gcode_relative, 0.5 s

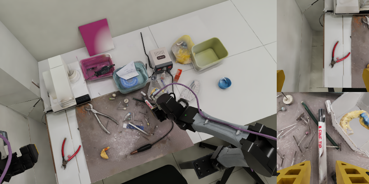R 322 -163 76, 56 19 -80, 28 -96 -3, 26. L 276 372 317, 50 1 -86, 0 -100 -2, 93. Camera 90 23 959, 36 -14 -92, -36 -93 0

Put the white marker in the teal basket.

T1 G91 G1 X6.1 Y5.0 Z-18.7 A-1.6 B2.6 C0.8 S25.8
